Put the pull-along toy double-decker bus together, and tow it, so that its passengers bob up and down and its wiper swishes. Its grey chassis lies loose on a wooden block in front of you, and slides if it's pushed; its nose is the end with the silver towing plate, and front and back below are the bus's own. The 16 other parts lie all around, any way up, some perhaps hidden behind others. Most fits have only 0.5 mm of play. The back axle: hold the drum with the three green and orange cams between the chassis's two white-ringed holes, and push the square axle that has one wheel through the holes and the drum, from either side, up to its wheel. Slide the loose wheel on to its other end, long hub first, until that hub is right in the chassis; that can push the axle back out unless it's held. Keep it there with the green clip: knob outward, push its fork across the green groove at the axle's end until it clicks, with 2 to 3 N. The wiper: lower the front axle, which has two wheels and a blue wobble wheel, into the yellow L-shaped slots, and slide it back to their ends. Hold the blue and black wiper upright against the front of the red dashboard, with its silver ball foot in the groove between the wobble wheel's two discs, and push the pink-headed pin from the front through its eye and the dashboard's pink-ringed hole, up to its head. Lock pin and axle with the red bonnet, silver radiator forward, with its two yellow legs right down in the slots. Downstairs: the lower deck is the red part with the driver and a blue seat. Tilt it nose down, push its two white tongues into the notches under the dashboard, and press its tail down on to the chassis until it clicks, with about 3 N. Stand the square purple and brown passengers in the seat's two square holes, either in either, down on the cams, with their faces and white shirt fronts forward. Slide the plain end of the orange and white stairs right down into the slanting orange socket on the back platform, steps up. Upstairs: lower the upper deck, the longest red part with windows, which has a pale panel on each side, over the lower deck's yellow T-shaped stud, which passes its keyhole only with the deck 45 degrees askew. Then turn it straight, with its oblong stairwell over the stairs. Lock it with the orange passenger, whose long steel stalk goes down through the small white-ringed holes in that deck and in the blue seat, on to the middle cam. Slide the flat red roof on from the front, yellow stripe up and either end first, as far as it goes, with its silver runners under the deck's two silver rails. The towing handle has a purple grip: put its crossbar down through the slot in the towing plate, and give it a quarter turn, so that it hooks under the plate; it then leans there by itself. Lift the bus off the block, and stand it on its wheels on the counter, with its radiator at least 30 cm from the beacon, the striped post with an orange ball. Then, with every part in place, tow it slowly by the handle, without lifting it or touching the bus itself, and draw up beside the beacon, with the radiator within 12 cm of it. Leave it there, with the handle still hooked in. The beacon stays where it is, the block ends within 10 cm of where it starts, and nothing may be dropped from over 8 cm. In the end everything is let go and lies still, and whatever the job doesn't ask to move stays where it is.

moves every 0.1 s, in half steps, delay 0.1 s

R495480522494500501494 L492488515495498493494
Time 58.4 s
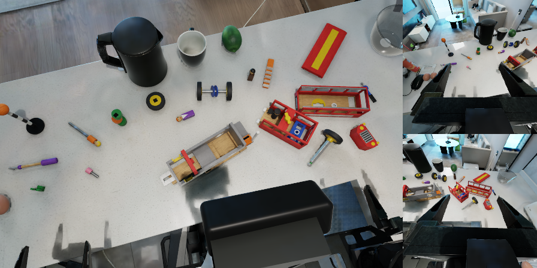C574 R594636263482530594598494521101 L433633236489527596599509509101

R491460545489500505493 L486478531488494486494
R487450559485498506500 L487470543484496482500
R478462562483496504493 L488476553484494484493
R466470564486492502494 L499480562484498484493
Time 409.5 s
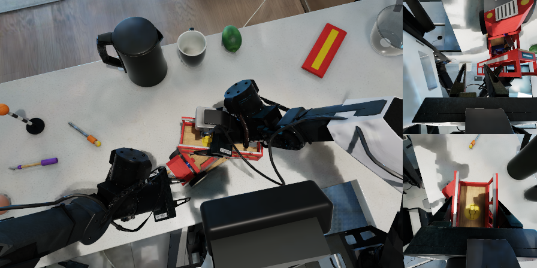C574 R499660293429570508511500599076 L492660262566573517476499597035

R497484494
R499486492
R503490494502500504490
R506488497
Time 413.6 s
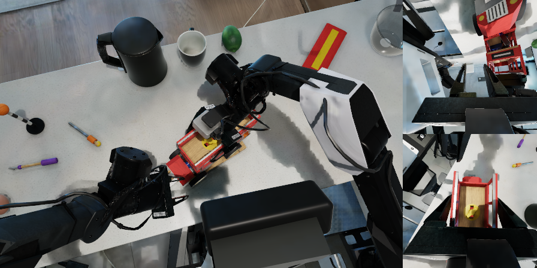C574 R500661288443568454437499578086 L491661264563575520485487598035

R517478512 L485516524524520517500
R531456524502500500500 L485518522526520517500
R535436526 L485514522526522517500
R534426518 L483516522524522519500
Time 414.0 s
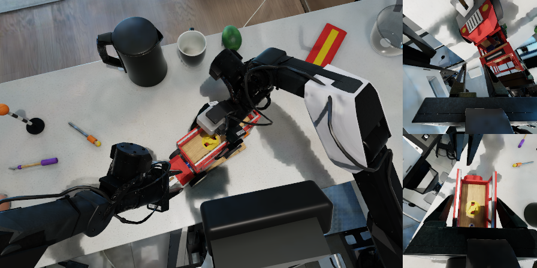C574 R503658290444569453436501577087 L488664268558578525504467594035

R521422490 L484516518520520519500
R514426471500502500500 L486514518518518516500
R508440465 L490510515513514512500
R512460449 L490510517515516512500
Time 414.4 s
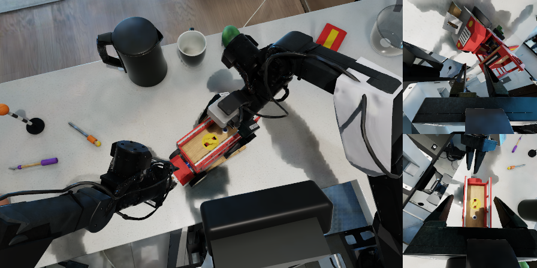C574 R507645289443568455438500578087 L485667271552581528522456587035

R520476434 L486512518518520516500
R521482442 L488510515512512514500
R512484471 L488510517512514514500
R503492494 L485510520518522518500
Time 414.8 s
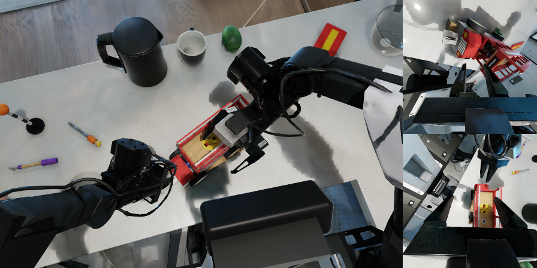C574 R510640279443568454437500578087 L483669273547583530539450577035

L481514522520524520500
L481514522520524520500
L480514520517524522500
L480514520517524522500
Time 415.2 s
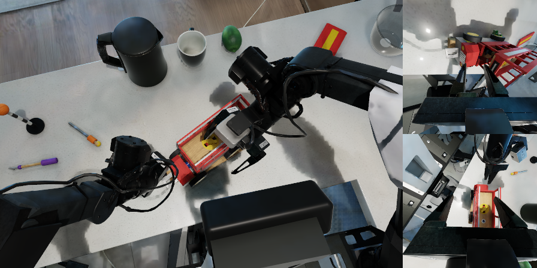C574 R510640279443568454437500578087 L480671276541585534557448563035

L480514520517526522500
L480514520515526524500
L480514520513524524500
L480512520513524522500
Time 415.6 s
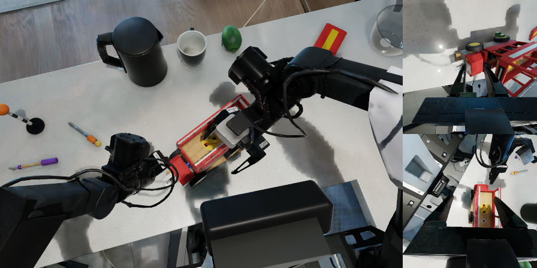C574 R510640279443569454437500578087 L476674280533587537577452543035

L478514517513526524500
L478512517513526524500
L480512518511524524500
L478512517511524525500
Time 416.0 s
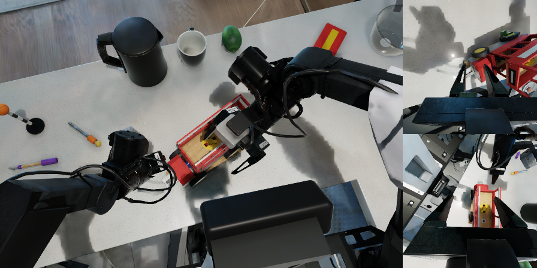C574 R510640279443569454437500578087 L472676282526588539590464523035

L478512517511526525500
L478512517509526523500
L480512516507524523500
L482510514506520519500
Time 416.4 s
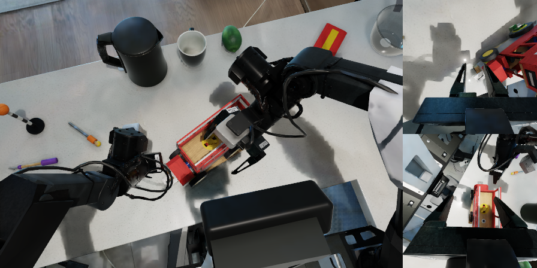C574 R510640279443569454437500578087 L467679285517589541598480502035

L486506512504516515500
L489504509503508508500
L491504507503508508500
L489506507505512513500
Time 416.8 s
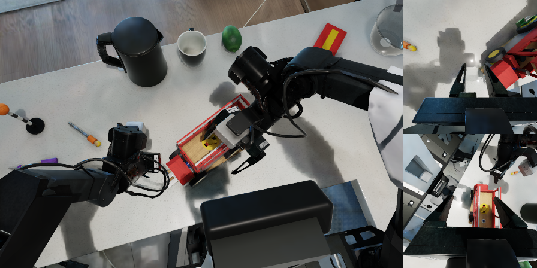C574 R510640279443569454437500578087 L465680287513590542599490490035

L487508508504514515500
L487506507503512512500
L491504505501506506500
L496502503
